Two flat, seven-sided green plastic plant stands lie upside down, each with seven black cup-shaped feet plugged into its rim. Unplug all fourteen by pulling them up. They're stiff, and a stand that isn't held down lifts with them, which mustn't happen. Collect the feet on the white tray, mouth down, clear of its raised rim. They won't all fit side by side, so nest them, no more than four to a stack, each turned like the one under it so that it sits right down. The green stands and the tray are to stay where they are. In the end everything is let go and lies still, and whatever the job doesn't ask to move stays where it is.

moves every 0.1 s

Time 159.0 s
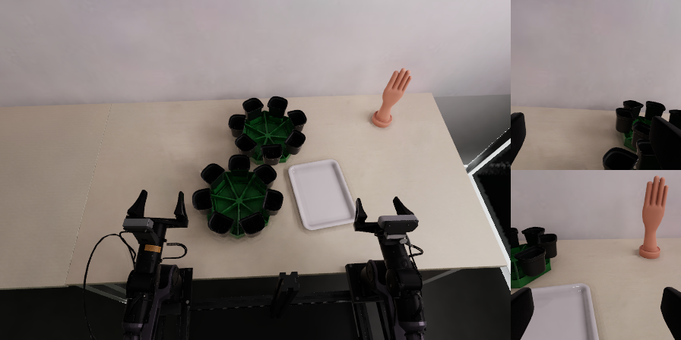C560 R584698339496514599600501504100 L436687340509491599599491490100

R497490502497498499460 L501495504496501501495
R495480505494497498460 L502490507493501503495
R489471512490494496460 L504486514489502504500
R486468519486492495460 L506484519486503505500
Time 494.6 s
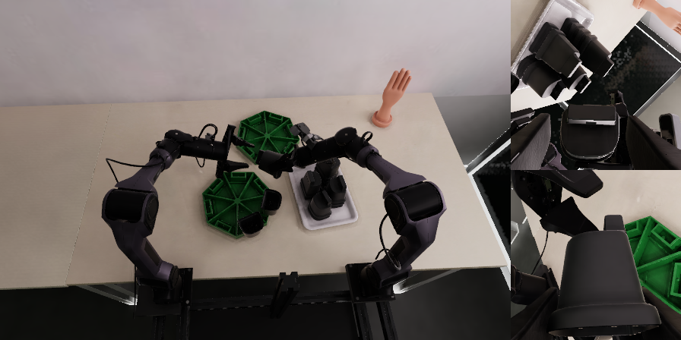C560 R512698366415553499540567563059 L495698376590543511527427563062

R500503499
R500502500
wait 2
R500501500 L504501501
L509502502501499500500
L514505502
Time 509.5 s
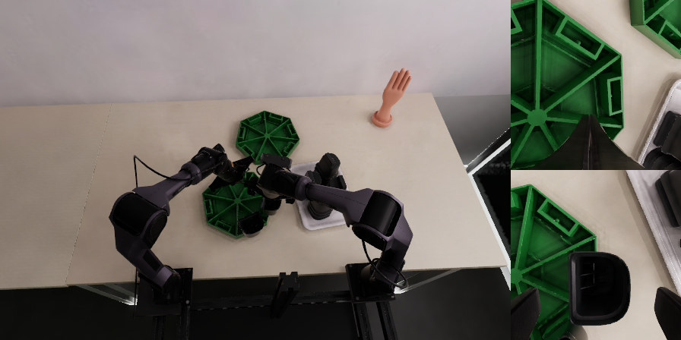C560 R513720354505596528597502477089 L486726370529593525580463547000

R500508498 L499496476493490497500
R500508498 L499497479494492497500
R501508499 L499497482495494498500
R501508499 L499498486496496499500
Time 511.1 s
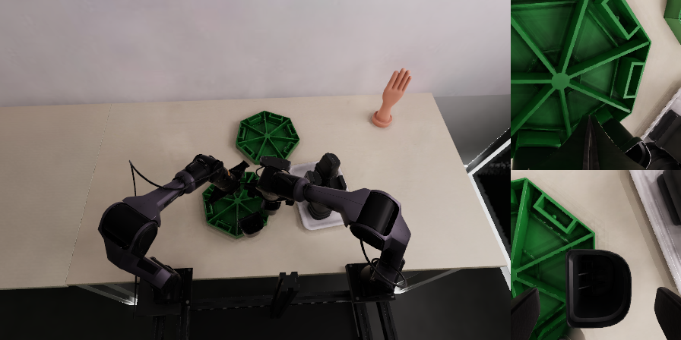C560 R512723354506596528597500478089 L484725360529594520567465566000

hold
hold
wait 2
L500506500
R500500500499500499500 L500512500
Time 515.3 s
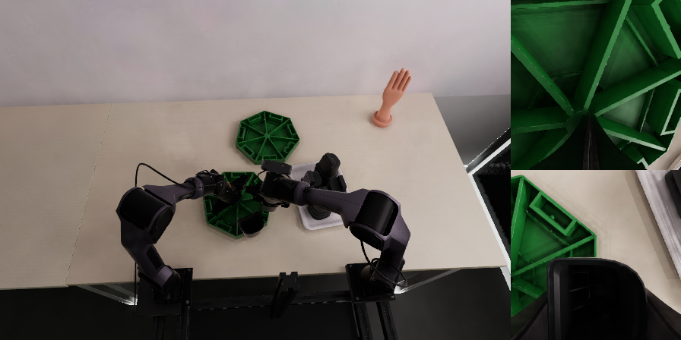C560 R513728354503595530598503478060 L484745361530593521566464566000

R502493501 L488531473488502507500
R501494501 L488531474488502507500
R501494501 L488531473488502507500
R501495501 L488531473488502507500
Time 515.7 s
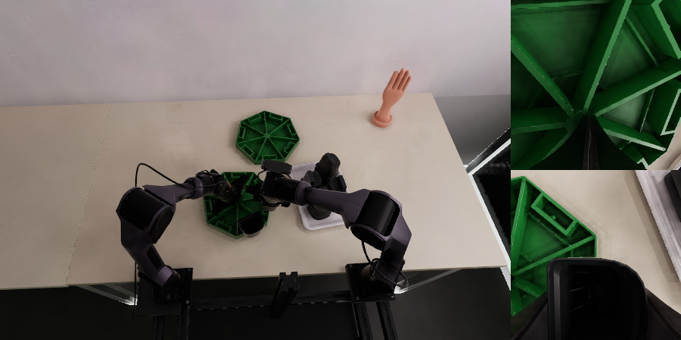C560 R513727354503595531598504479060 L484745361530593521566464566000

R501497501 L488531473488502507500
R501498501 L488531473488502507500
L488531473488502507500
L488531473488502507500
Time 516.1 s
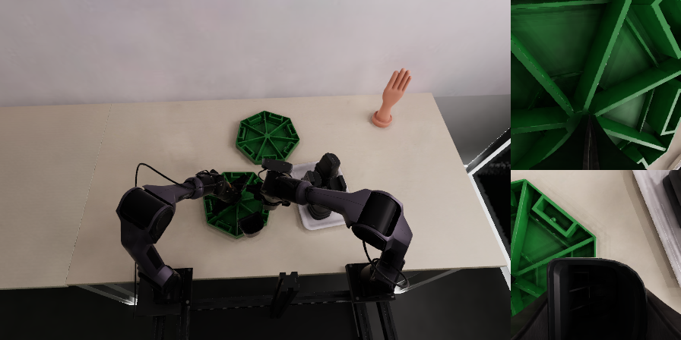C560 R513726354503595531598504479060 L484745361530593521566464566000

L488531473488502507500
L488531473488502507500
R500494500 L492519483492501505500
R500488501501500501490 L495508492496501503500
R500487501 L496504496498501502500
R497487510505498506490 L496494497498501502500
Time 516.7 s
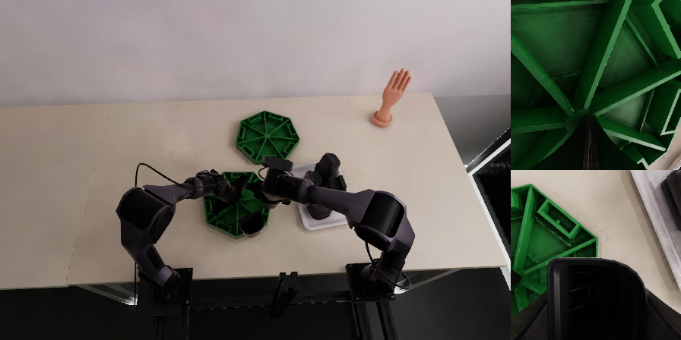C560 R513723355502595532598505479060 L484745360530593521566464566000

R495487519508495510490 L497480500499501501500
R495491518507496509490 L498481500
R494491522510494511490 L501471506498498494500
R493490525512492512490 L503465509495495489500
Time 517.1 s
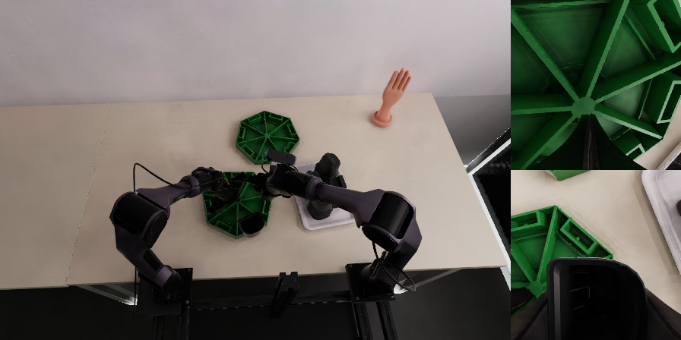C560 R512719361490592538597518483060 L483739360530594518565466568000

R493487528515490515490 L507459509493495483540
R492485528516490515490 L511458507492496479540
R492485526517489516490 L513460505494498477540
R492484524517489515490 L514460504496499477531
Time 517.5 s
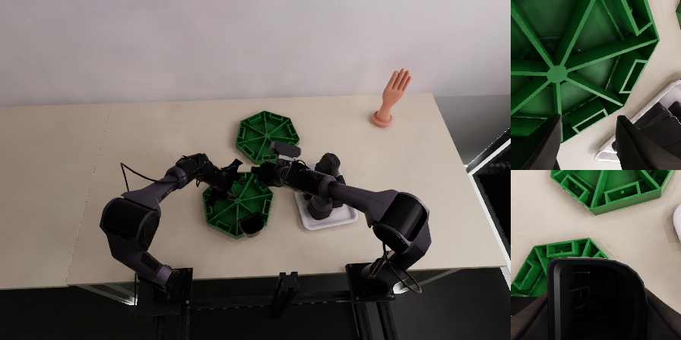C560 R510715370471581551593536496060 L485727361549587511553460575051

R493484520517488515490 L514461504498500477517
R494484517517488515490 L514461504499501477506
R495485513517487515490 L513461504500501477500
R496485510517487515490 L512461505501501477500
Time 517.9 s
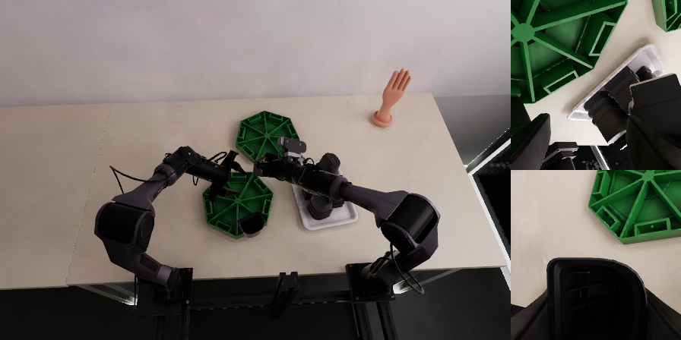C560 R510710376453565559585550512060 L488716362568573509541451577062

R497484506517486515490 L511461506503501477500
R498484502517486515490 L510462507505501477500
R499483496517486516490 L508463508506500478500
R500483491516486516490 L507465507506499479500
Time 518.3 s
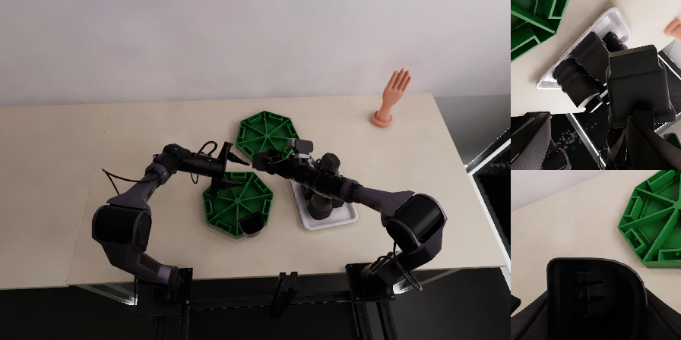C560 R511706377436546562574559532060 L491705364583554512528440575062

R503481487516487516490 L506468507506498480500
R504479483516487517490 L505469507506498481500
R505478481515489516490 L505475507506498485500
R504479481513490514490 L505480506505498488500
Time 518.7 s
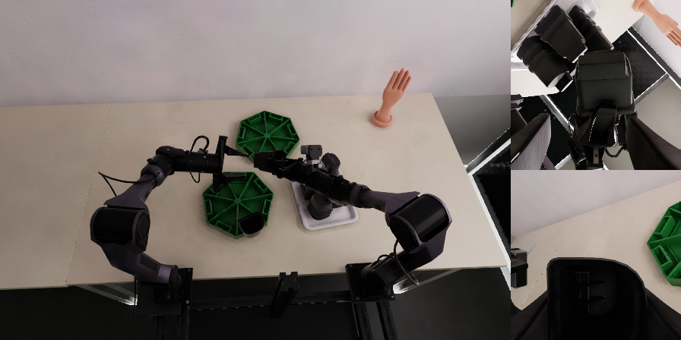C560 R513701374424525560559564548060 L492696366591538517515433572062

R504481483511492511490 L505486505504498491500
R503485486508493509490 L504489504503499493500
R502487487507494508490 L504492503502500495500
R501489488505495506490 L504494502502500497500
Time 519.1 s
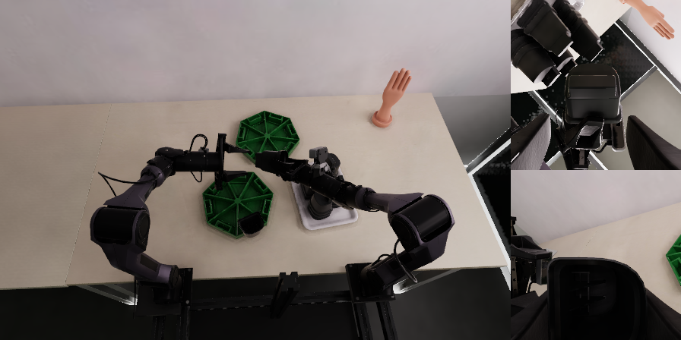C560 R515697371419513557551565556060 L493694367593532519510430571062

R501490489505496506490 L504496502
R502491489505496505490 L504497503
R502491489505496505490 L504497503
R501493490504497504490 L505498503
